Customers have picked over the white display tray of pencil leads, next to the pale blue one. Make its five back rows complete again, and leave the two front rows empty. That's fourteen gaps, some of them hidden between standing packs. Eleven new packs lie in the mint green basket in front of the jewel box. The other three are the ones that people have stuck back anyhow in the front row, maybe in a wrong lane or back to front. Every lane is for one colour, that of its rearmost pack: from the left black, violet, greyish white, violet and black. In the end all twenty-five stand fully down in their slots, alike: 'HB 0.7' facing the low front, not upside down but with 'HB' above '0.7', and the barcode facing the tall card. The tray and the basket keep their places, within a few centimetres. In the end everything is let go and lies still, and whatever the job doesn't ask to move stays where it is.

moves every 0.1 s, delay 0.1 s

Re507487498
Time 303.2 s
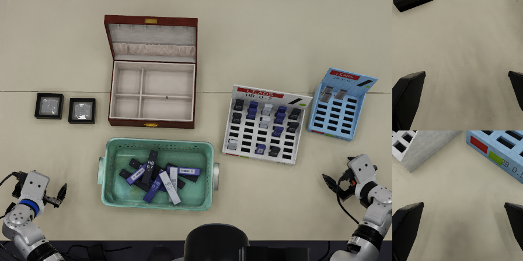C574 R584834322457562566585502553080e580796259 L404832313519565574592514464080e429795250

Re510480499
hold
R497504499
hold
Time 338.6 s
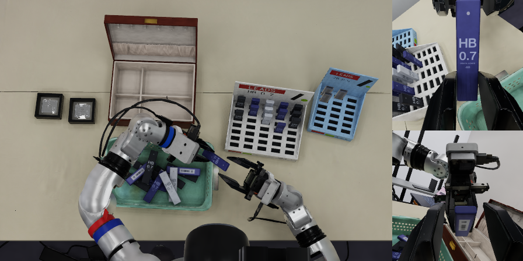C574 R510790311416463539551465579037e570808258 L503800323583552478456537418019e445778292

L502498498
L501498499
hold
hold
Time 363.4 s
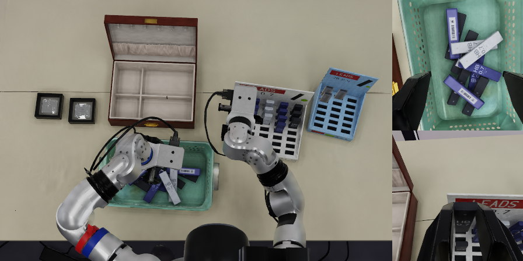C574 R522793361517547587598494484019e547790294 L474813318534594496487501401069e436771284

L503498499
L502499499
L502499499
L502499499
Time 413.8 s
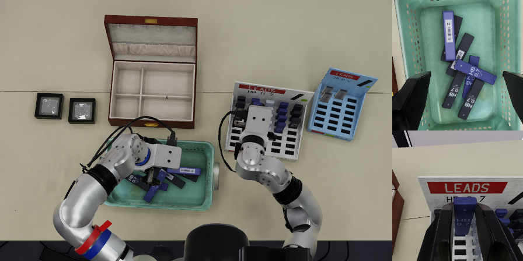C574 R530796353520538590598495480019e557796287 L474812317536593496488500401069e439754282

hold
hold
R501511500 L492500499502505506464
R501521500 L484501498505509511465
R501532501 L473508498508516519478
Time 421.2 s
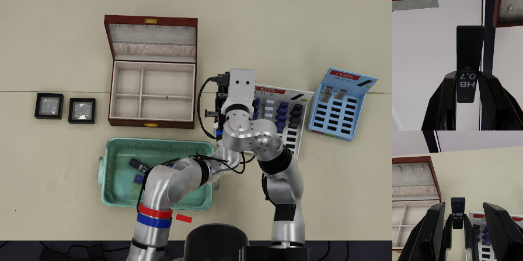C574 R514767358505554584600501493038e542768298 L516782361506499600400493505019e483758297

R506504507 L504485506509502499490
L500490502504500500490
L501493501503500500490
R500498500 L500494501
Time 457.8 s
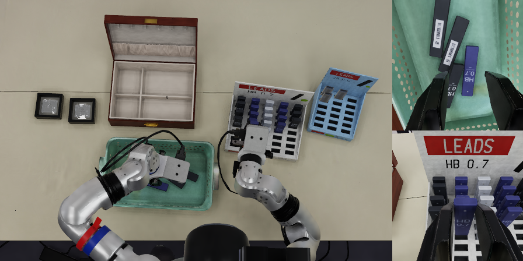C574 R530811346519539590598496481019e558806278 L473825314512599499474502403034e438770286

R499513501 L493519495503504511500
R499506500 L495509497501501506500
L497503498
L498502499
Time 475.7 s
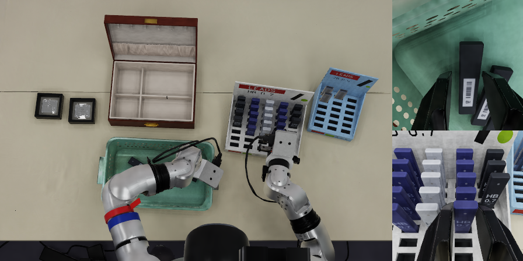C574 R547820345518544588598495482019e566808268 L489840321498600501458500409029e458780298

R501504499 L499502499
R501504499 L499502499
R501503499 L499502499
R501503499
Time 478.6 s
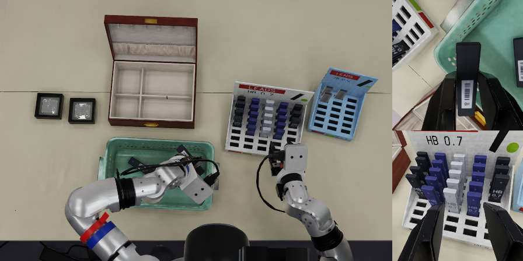C574 R544809331486543589599508511038e576802257 L495813321538585536427551455019e439768287

R492478480504481511500 L523471491525535487490
R493478480504481511500 L523475488524535488490
R493477480504481510500 L523477485523536490490e492504489
R493477480504480510500 L522481483523535491490e495506494
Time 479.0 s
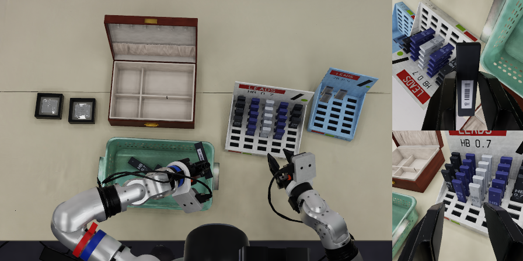C574 R541803323460537584592520535038e580798249 L503804317566566535428570504019e434767281

R494478480504480510500 L520481483523535492490
R496480480503482509500 L519483484523535492490
R498481481503482508500 L519487485521535492490
R498482480503482508500 L518491487520535491490
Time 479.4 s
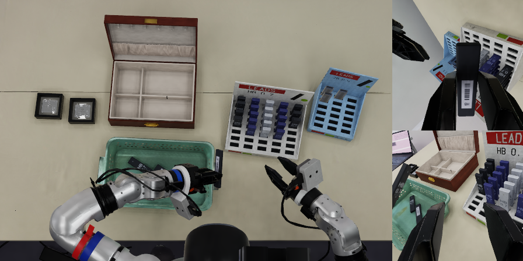C574 R538795315436527572577529557038e581796245 L510799311585550517449570550019e434769281

R498483481502483508500 L516493490520535491490
R498485482502484508500 L514495494519535490490
R498485483502485507500 L513496496518535490490
R499487485501487506500 L511498500517534490490
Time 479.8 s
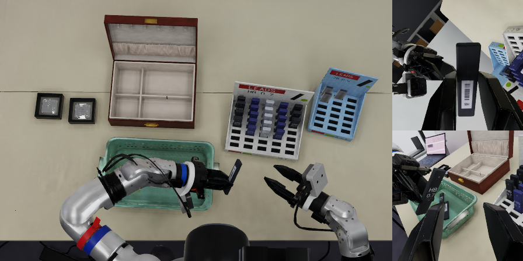C574 R536790308420517557559534573038e582794244 L517797307592536486488560579019e440772287

R499488486501488506500 L510499503517533490490
R495491492501491505500 L508500504516529491490
R490493497501493504500 L506500505514526492490
R487497501500496502500 L504499504511520493490
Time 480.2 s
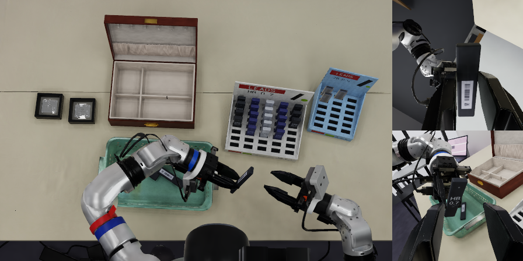C574 R534787304412512546547534581038e582794245 L521797306585529457528545585019e449776294

R488500503 L504498504509516494490
R492500502 L501497503506509497490
R497500500 L501496503504504498490
L500496502
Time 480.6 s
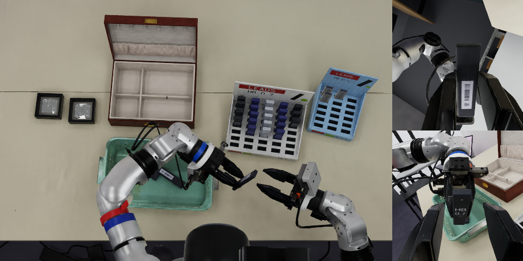C574 R531787305411512545546535582038e582794247 L521798307580529447541538583019e455777297

L501496501
L501496500
L501496500
L501496500
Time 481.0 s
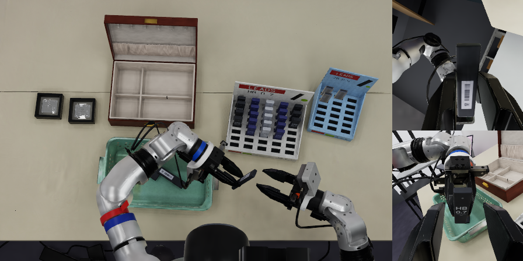C574 R531787305411511545545536582038e582794247 L521798307580529447542537583019e455777297

L501497500
L501498500
hold
hold
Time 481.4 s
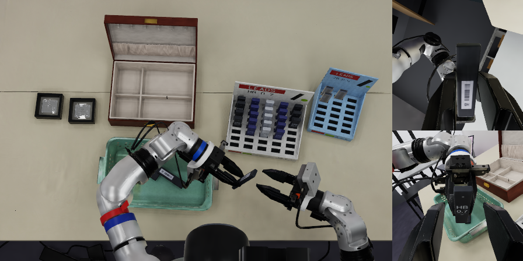C574 R531787305411511545545536582038e582794248 L522797307580529447542536583019e455777297

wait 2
R493501504
R485501507501499501500
R480502506
R481504504
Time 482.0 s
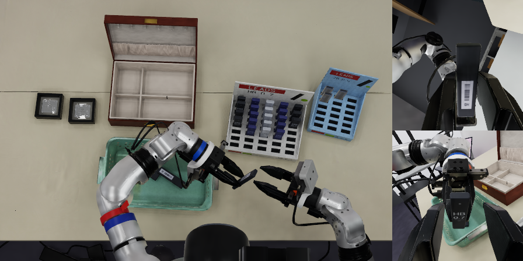C574 R527786307411510545546535582038e582795250 L522797307580529447542536583019e455777297

R488504501
R493502499
R496501498500499500471
R496500498500499500471
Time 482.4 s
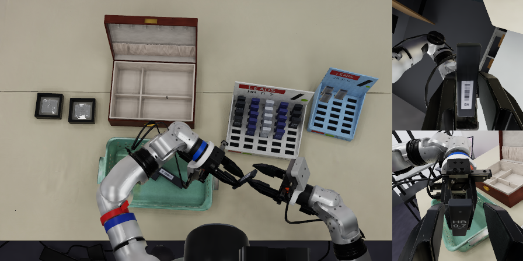C574 R525787308411510545545535582025e581796252 L522797307580529447542536583019e455777297

R497500499500499500484
R498500499500499500490
R498501499500499500491
R498501499500499500491
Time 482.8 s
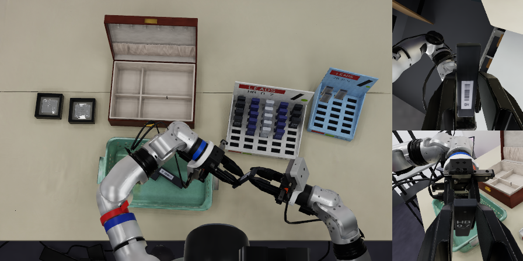C574 R525787308411510544545535582019e581796252 L522797308580529448541536584019e455777297

R499501500
hold
hold
L501499499500501500540
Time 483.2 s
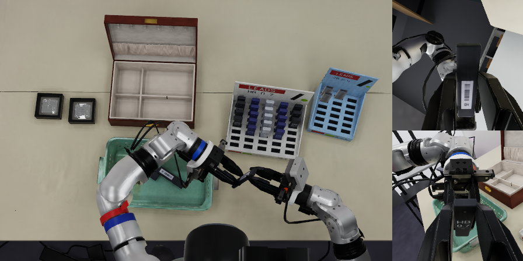C574 R524787308411510544545535582019e581796252 L521797308580529448541536584019e455777297

L501499499500501500540
L500500501500500500540
L499501502500499500520
L499501502500499501507
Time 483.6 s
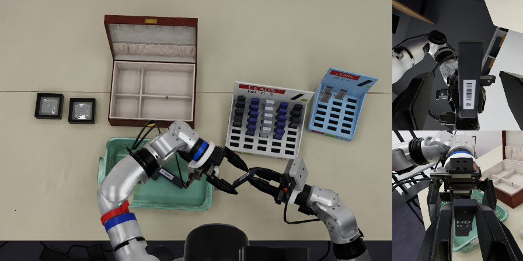C574 R524787308410510543544535583019e581796252 L522797307579529446543536583068e455777297

hold
hold
hold
hold
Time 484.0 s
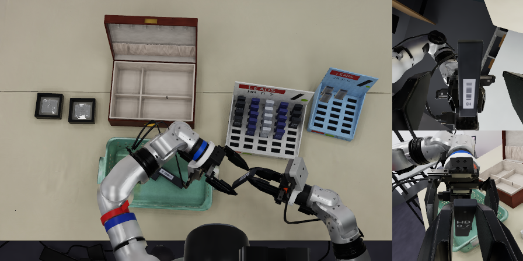C574 R524787308411510543544535583019e581796252 L522797307580529447542536583069e455776297

hold
L488497506498498501500
L477494512497497501500
R506502498500501500490 L476497511489488505500
R512504496500502500490 L481502507481481508500
R515504503500507498490 L483505501474476510500
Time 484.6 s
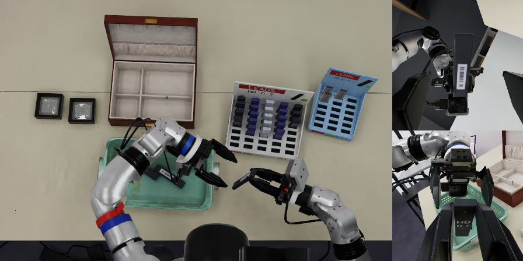C574 R526789307411511544545536582019e581796251 L514796312585529456527546584069e450774295

R515501510501511496490 L485508499471475511500e478491485
R515501517500516493490 L484508499471474511500e479490485
R515503518499518492490 L485509498470474511500
R515503520499519492490 L485508498470473511500
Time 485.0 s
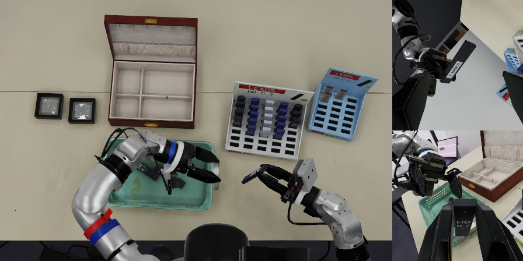C574 R531790312421517559561532572019e581795249 L507798314592532478491573568069e442771289

R517504522499520492490 L485509498470473511500
R518505522498521491490 L484509498470473510500
R518504522499521491490 L484508498470473510500
R517505522498521491490 L484508498469473510500
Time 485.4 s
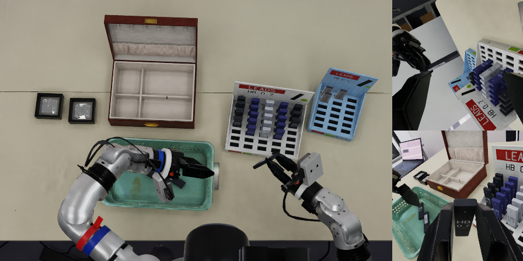C574 R538791321441525577581526553019e582795250 L500802315590543498460585533069e436768284

R517506522498521491490 L484508498470473510500
R517507522497520490490 L484509499470472509500
R517507521497521490490 L483509500470471510500
R518508522497521491490 L483510500469471510500
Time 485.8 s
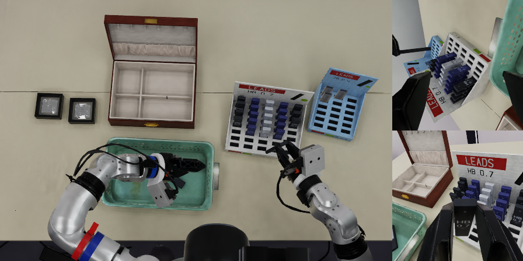C574 R544792330466532589594516530019e581794255 L493804316580558511443581488069e433764279

R519509522497522492490 L483511500469471510500
R518509521498521492490 L482512499469471510500
R517509519498519492490 L481512499470470511500
R517508517498518493490 L480512499470470512500
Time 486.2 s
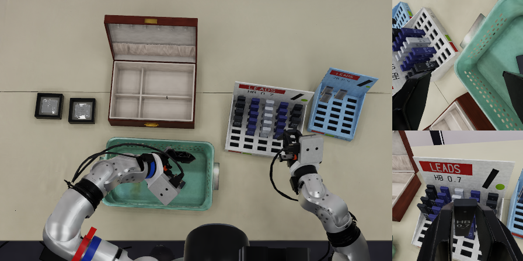C574 R549795338491536593600508506019e579794263 L487806317566574515444561444069e432761276

R517506516498517493490 L479513499469470512500
R515505514498515493490 L479513500470470512500e504501508
R513505512499513494490 L480513499471471511500e506502511
R511504510499511495490 L482508501475474510500
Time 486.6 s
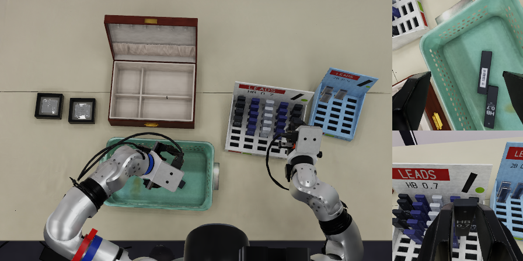C574 R554796343511538592599500488019e577795269 L480810317548587507463528411069e434759278

R510502509500509495490 L484506502478476510500
R507500505500506496490 L486506501483481508500
R504500502500503498490 L488506500486484506500
R501498501 L491505500491490504500
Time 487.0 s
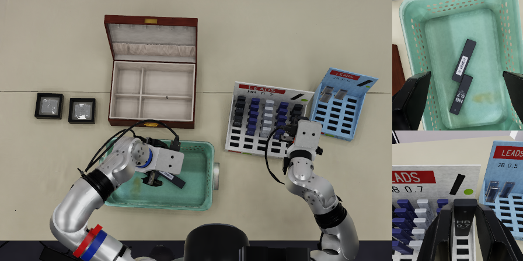C574 R556798345519539590598496481019e575795271 L475811317538593498483505402069e436759281

R500497501 L496503501496495502500
R499498501 L498502501
R499498500
L499502501
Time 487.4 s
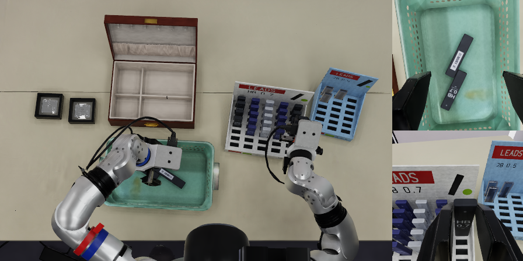C574 R556798346519539590598497480019e575795271 L475811317537593496487501401069e437759282

R500498500
hold
hold
hold
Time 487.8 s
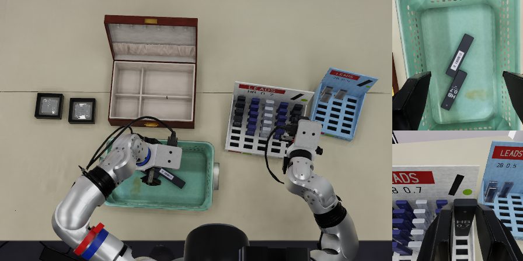C574 R556797346519538590598496480019e575796271 L474812317536593496487501401069e437759282

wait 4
R501510501 L494508502501506504465
R501521501501500499490 L488516504503511509465
R502532501 L480526508506518514478
R502536502 L475531511507521518495
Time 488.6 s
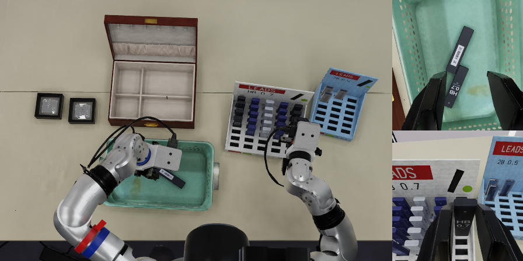C574 R556803346520538591598496481019e575798269 L471817319528596495477502403035e438761284

R502531503 L474532512507522518500
R502525503 L475530511507521517500
R501515501 L479524509506518514500
R501508500 L483519508505515512500
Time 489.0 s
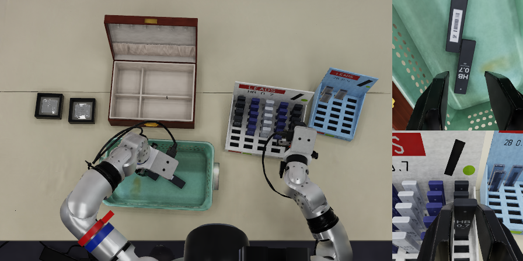C574 R557812347520537591598496480019e573802267 L464827322508600498452502412034e440764287

R500504499 L489511505503509507500
R500504499 L494505503502504503500
R500504499 L498500501
R500504499
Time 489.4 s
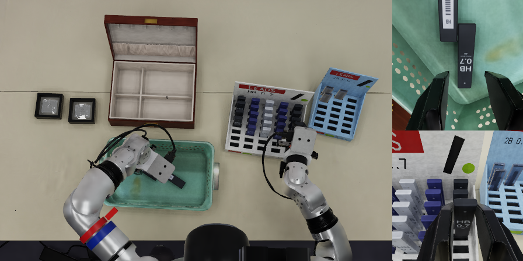C574 R557812347520537591598496480019e573802266 L462830324502600500446501416034e441765288

R500503499
R500502500
hold
hold
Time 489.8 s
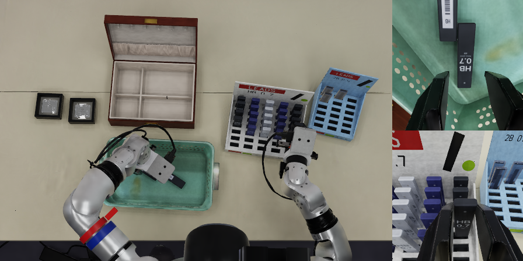C574 R557813346520537591598496480019e573802266 L462830323502600500446501416034e441765288

hold
hold
R499500500 L500503501
R499501500 L500506500
R499502499501500499490 L500508500
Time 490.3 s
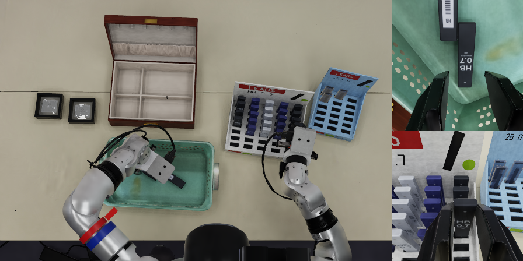C574 R557813346520537591598496480019e573802266 L462831324502600501446502416034e441765288

R500502499 L501510499
R499502500 L501510499
R498501500 L500510499
R499502500 L500510499
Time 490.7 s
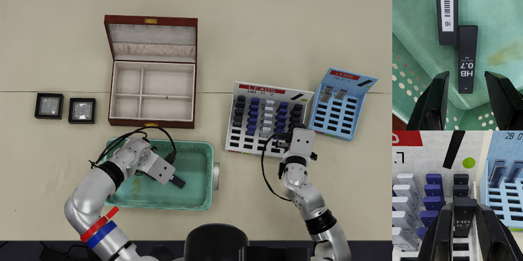C574 R557814346521536591598495480019e573803266 L462834323503600501445502416034e441767289

R500503500 L500510499
R500503500 L500510499
R500502500 L499507500
R500503500 L499508500
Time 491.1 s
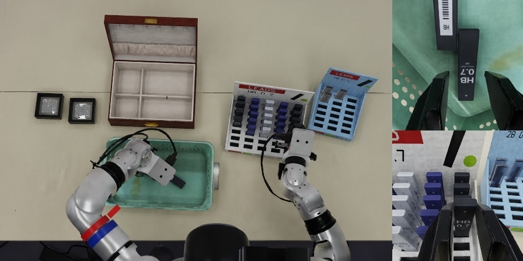C574 R557814346521536591598495480019e573803265 L462836323502600501445502416034e442768289

R500505500 L500509499
R500505500 L500509498
R500506500 L500507499
R500507500 L499506500
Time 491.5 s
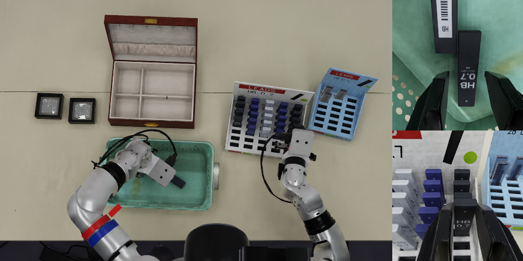C574 R557816346521536591598495480019e572804265 L462838323502600501445502416034e442769290

R500506500 L500505500
R500506501 L500505499
R500508501 L500505498
R500509501 L500504498
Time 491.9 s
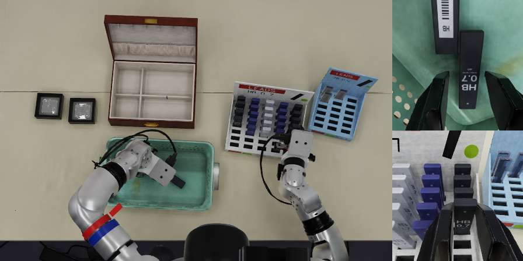C574 R557819347521536591598495480019e572804265 L462840323502600501446502416034e442770290

R500506500499500500490 L500503499
R500503500 L500503499
L500503499
L500503498
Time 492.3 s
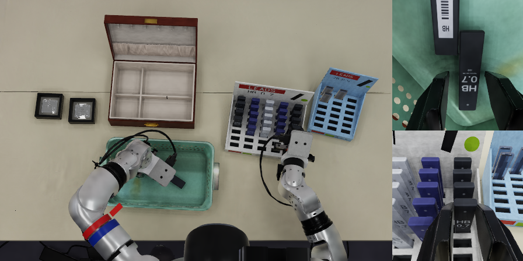C574 R557820347521537591598495480019e571805265 L462840323502600501446502416034e442770290

L500502499
hold
hold
hold
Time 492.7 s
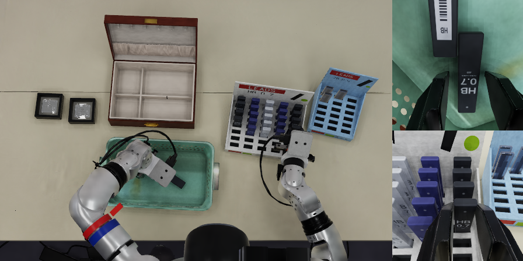C574 R557820347521537591598495480019e571805265 L462840323502600501445502416034e443771290

R499500500500499500514 L500500499500500500475
R499500500500500500509 L500500499500500500474
R500500500500500500505 L500500500500500500487
L499500500500500500490
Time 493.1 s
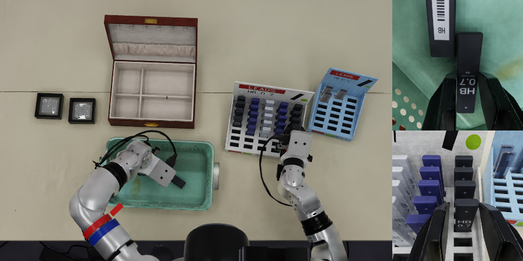C574 R557820347520537591598495480028e571805265 L462840323502600501445502416019e443771290

L500500500500500500490
L500500500500500500490
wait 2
R500490496 L500488500
R499480492 L500477500
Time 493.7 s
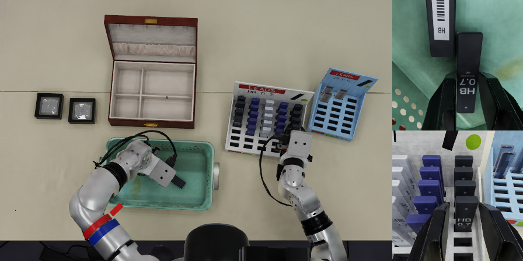C574 R557820346520537590598494480028e572805265 L462840323502600501445502416019e442769290

R489466496507498502500 L502459502503502502490
R480460501512497504500 L505448505506504504490
R470454508520495506510 L509450512514512510490
R464450512525494507510 L511458518521518516490
